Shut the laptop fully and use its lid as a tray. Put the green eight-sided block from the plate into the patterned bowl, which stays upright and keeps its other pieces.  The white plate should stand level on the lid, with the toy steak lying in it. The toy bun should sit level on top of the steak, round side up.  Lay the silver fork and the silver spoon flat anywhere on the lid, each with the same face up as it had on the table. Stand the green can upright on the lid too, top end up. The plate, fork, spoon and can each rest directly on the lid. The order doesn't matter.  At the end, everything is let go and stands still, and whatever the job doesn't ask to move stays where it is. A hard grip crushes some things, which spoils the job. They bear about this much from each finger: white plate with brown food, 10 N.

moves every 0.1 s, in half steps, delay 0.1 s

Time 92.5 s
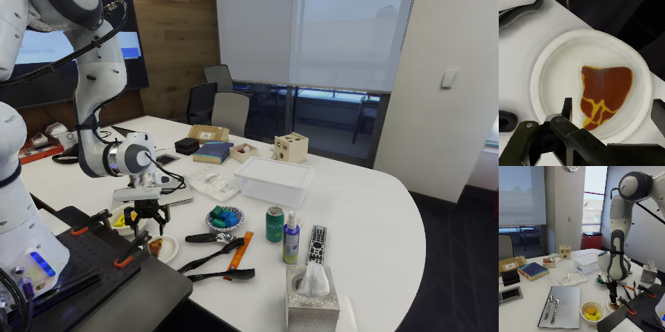C527 R413654406503593463400500492079e397484407

R499516491500500500495
R499532485500500500495
R499534485
R501542481
R503542482
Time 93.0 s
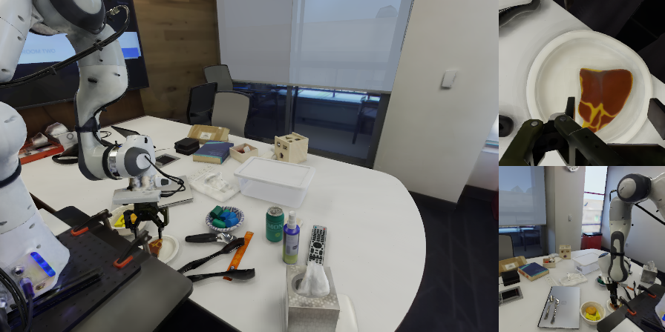C527 R412656404503593463400500491074e397486408

R506540485
R506532490
R507528492
R509526493
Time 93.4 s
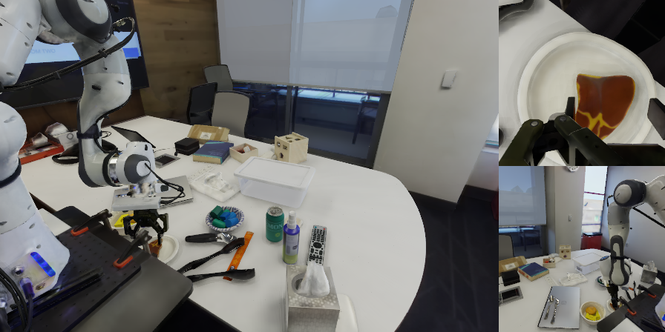C527 R412661402502593463400499491074e398490411

R509524493
R510522491
R510522491
R510522491
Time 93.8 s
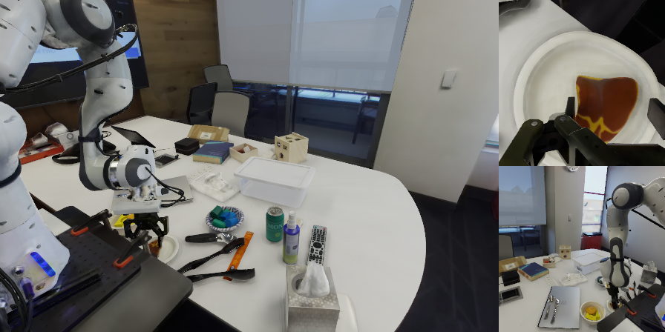C527 R412663401502593463400499491074e398493412

R509518493
R508514495
R510510495
R510506497
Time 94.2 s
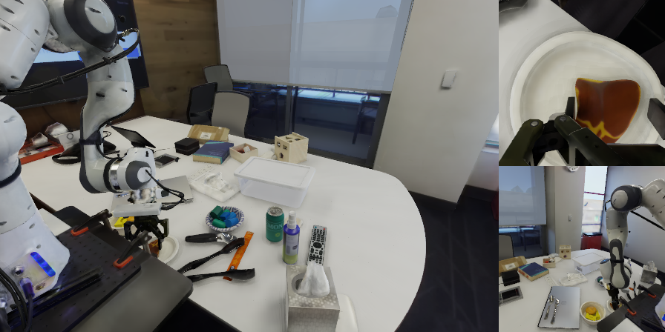C527 R412665401502593463400499491074e399494413

R510504497
R505504498
hold
hold
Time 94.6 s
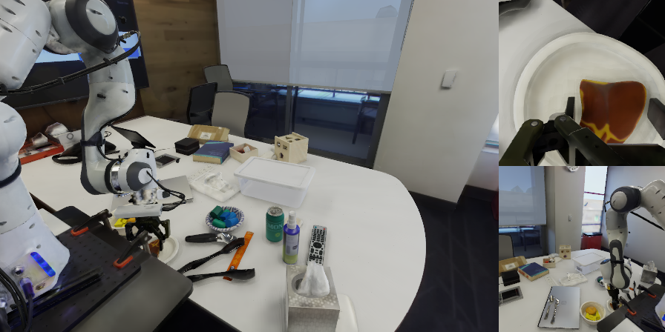C527 R413666400502593463400499492074e399495414

hold
hold
hold
hold
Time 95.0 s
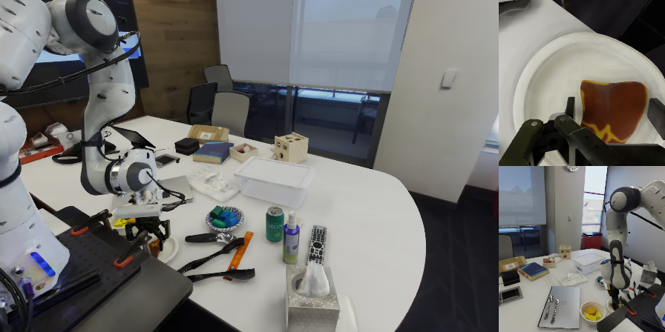C527 R413666400503593463400500492074e399496414

hold
hold
hold
hold
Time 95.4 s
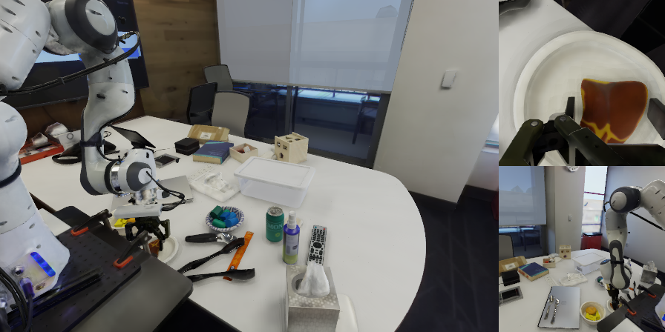C527 R413666401503593463400500492074e398496414

R501498498500500500460
R501498498500500500460
R501498498500500500460
R501498498500500500460
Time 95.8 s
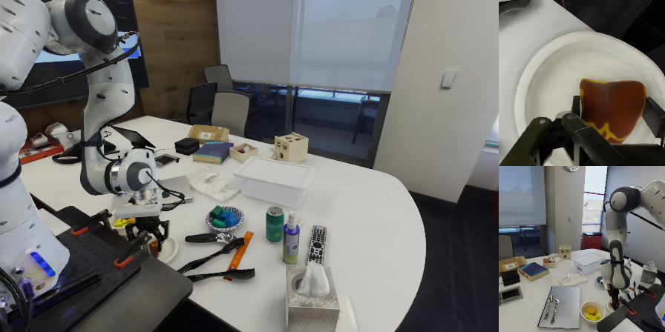C527 R413666401503593463400500492064e398496414

R500498500500500500460
R500498500500500500460
R500498500
hold
R500498500
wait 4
R498500499
R499498502500510500490
R500498504500518500490
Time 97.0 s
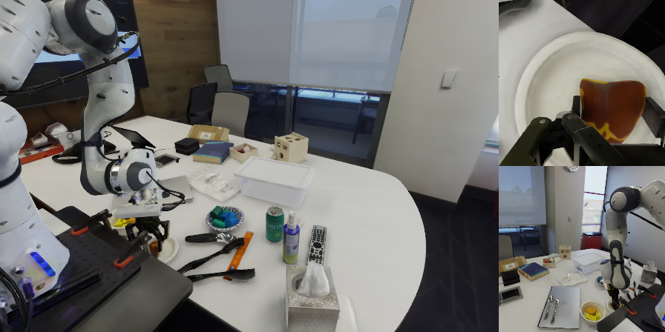C527 R413666400503593463400500492064e398496414

R500498511500534500490
R501498515499546502490
R498496521499554504490
R498494523498558506490
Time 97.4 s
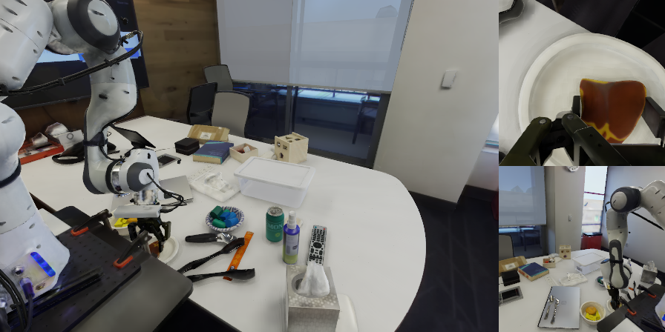C527 R414666401500593464400502506064e401495413

R497494525498558506490
R494494526498558506490
R492494525498558506490
R490494526498560506490
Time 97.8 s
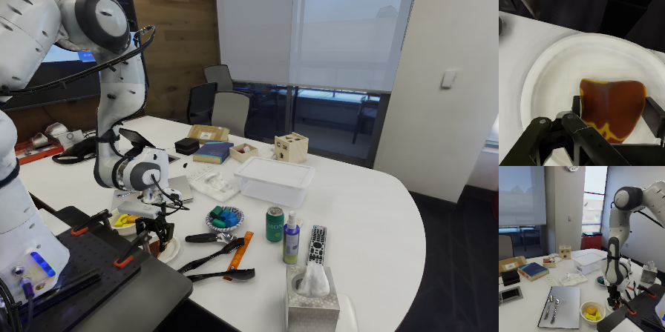C527 R415666403490593466406502533064e409495409

R491494529500560506490
R491494533500560506490
R491494535499560508490
R491494539499560508490
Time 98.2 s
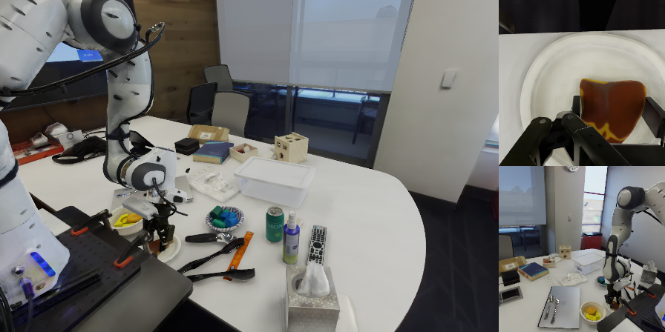C527 R416666406481594470419502559064e416494406

R491494539499558508490
R490494541499558508490
R489494539499558508490
R489496541499560508490
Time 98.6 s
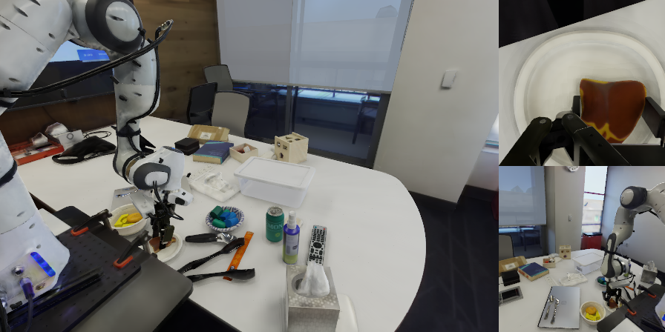C527 R416665411474594477438502579064e421494402

R489496539501556509490
R489498539501554509490
R493500557502540507490
R496502578502526507490
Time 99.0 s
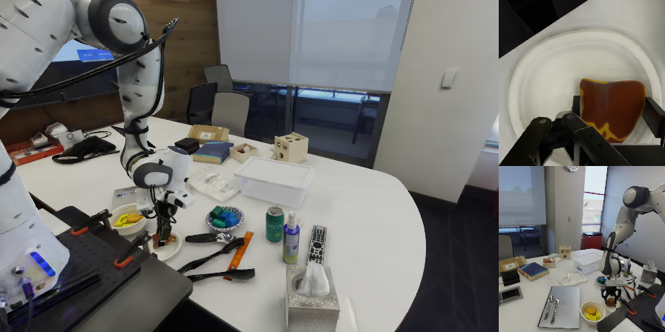C527 R416665414469594485461502592064e425494399

R501502592502516507490
R500504594502510507490
R500504582499508508490
R501506569499506508490
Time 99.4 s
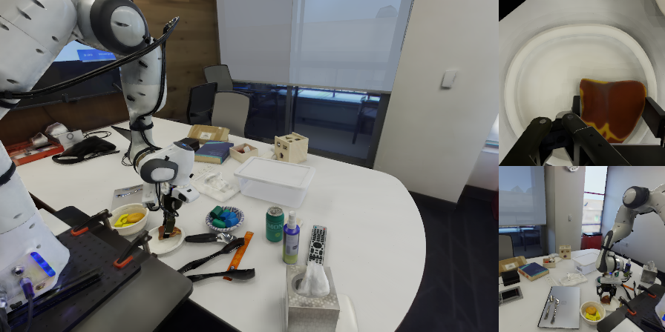C527 R419664425468594488467501594064e424495400

R502506555499504508490
R506508545499504508490
R507508537498504506490
R505508532498504506490
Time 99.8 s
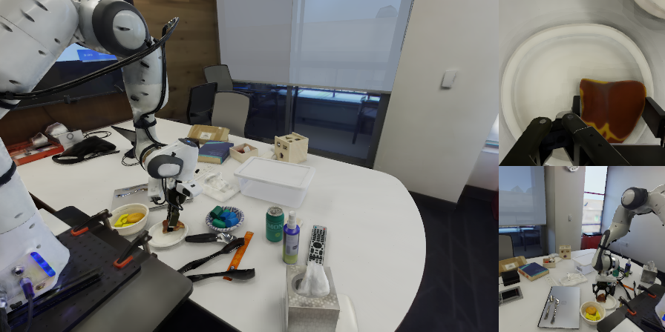C527 R420664433467594489468500595064e423496401

R503508525498504506490
R501506524498504506490
R503506525498502506490
R503506525498502506490
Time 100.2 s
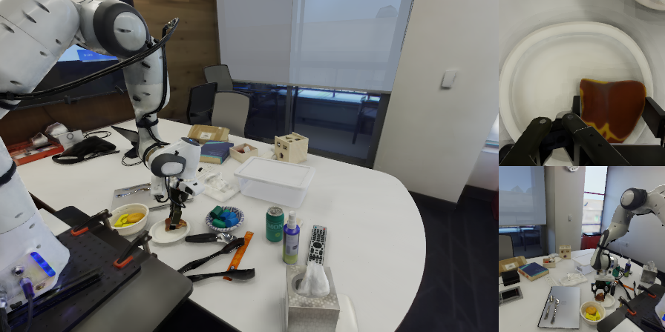C527 R421664435467594489468500595064e423497402

R502506522498502506490
R500506517498502506490
R497506514498502506490
R496506509498502506490
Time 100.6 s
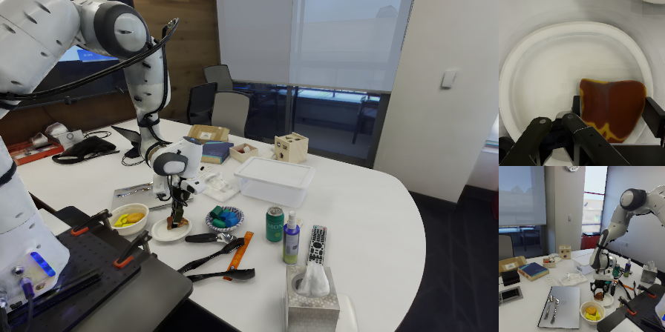C527 R422664437467594489468500595064e423498403

R495506509498502506490
R495506509498502506490
R495506507
R496506505
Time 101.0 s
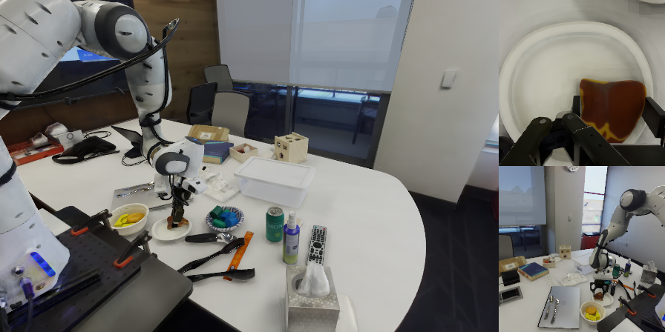C527 R422664438465593488469500595064e423498403

R496506505
R497506503
R497506503
R497506503
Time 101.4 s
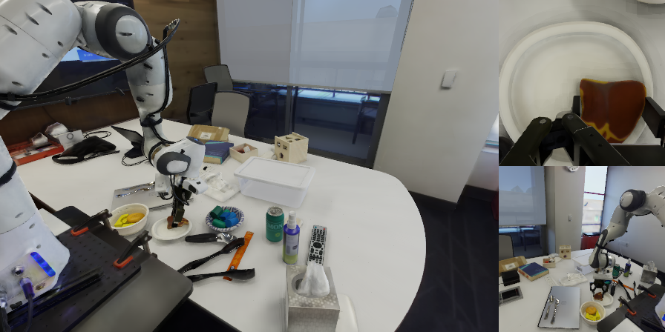C527 R422664438465593488469500595064e423498403

R496484499
R496462494
R495442490
R493424484
R492430482
R491442479
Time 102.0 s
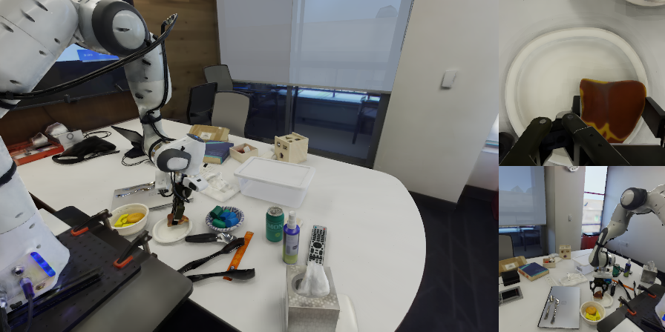C527 R423661439465593488469500595064e423496402

R491458479
R491470479
R491476484
R494484489
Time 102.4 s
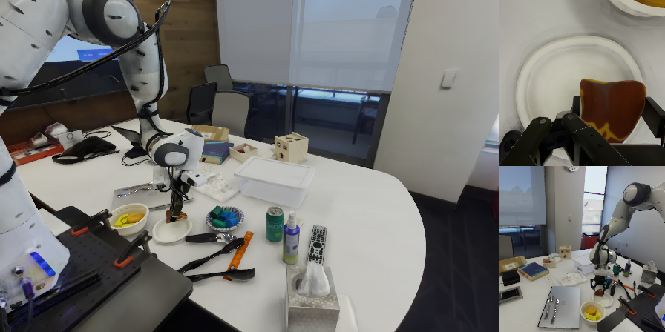C527 R422656437465593488469500595064e421491400

R498490495
hold
hold
R500504504
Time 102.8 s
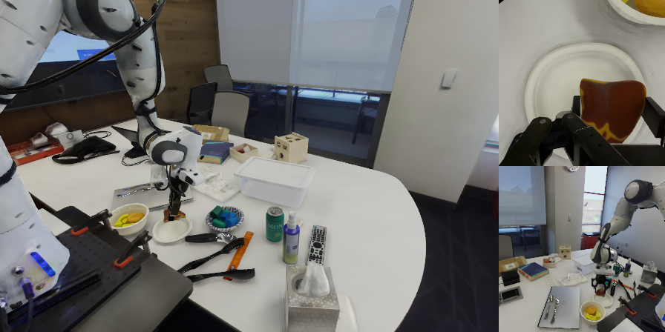C527 R421654436465593488469501595064e420489399

R500504506
R500506504
R500506504
R501506503
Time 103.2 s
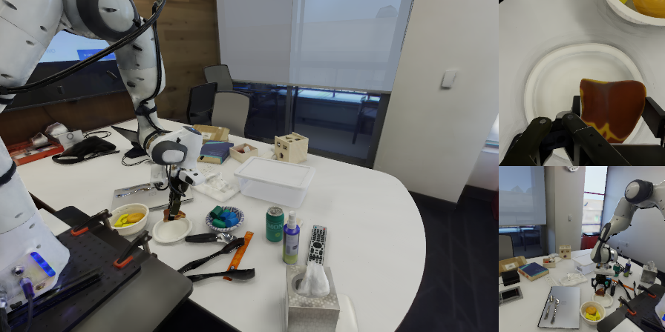C527 R421654436464593488469500595064e420489398

R503506503
R503506503
R503506503
R503506503
R503506503
R503506503
R503504503
R501502503
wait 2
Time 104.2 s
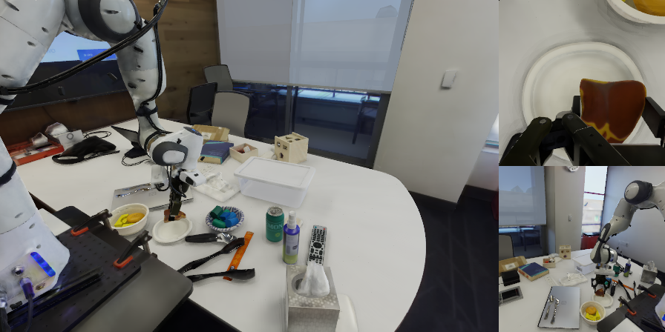C527 R421655436464593489469500595064e421490399

hold
R493488484
R485476466
R474476440
R465476418
R461476408
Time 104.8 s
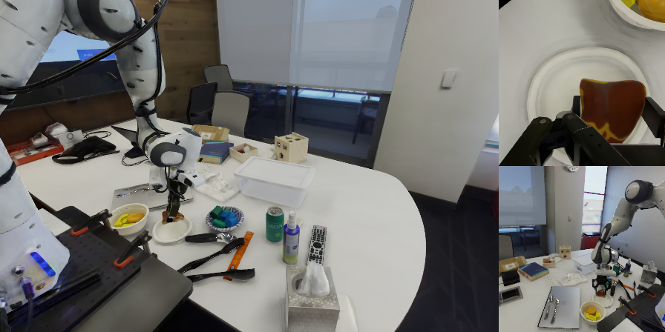C527 R420655433464592488469500595064e421489398

R459476401
R457476400
R460476403
R460482403
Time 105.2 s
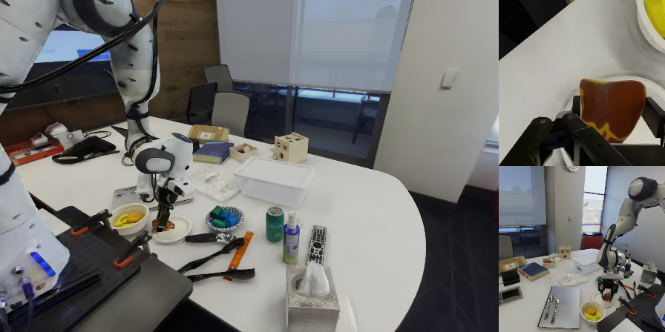C527 R414655420463592488469500595064e423486394

R462490406
R471490426
R477508444
R485522460
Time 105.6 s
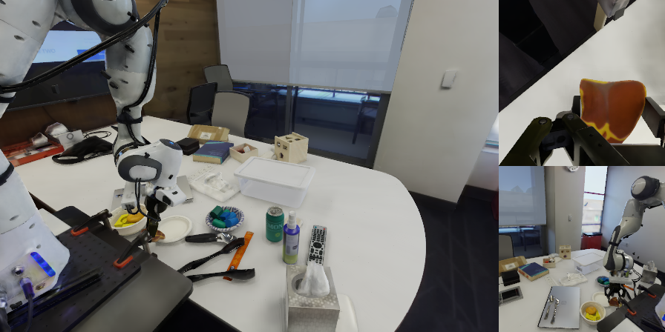C527 R409655408463592488469500595064e425486391

R486532469
R489538479
R491538484
R497534492
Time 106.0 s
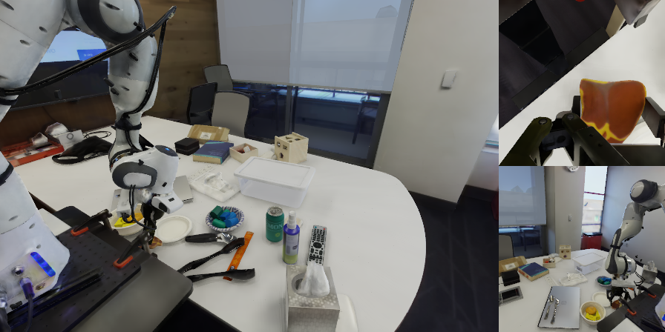C527 R408659404464593488469500595064e428489392

R501530498
R503526499
R503520499
R503518497
